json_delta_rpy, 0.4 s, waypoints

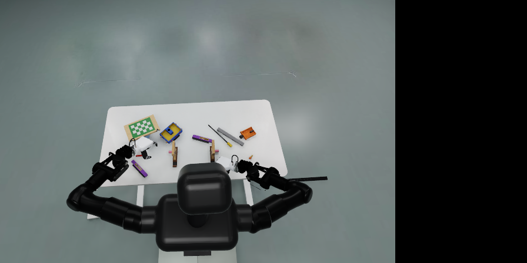R 279 -112 71, -44 56 -71, 77 63 3, 24, tips -45 122 184, -48 168 203, -49 123 148, -68 130 138, -88 137 128. L 393 253 145, -15 -47 -87, 91 -41 7, 67, tips 35 98 189, 36 196 198, 43 125 148, 65 130 140, 85 134 133. Camera -90 -7 1309, 47 0 -88, -1 -100 0

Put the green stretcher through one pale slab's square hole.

{"right": {"position": {"x": -5.5, "y": 51.6, "z": 9.2}, "rotation": {"roll": -2.7, "pitch": -1.7, "yaw": 0.7}, "grip": 0.00}, "left": {"position": {"x": 5.3, "y": -16.6, "z": -11.2}, "rotation": {"roll": -7.9, "pitch": 2.2, "yaw": 3.4}, "grip": 0.70, "thumb": {"thumb_x": 0.0, "thumb_y": 0.5, "thumb_z": 0.1}, "index": {"index_x": 0.1, "index_y": -0.6, "index_z": 0.2}}}
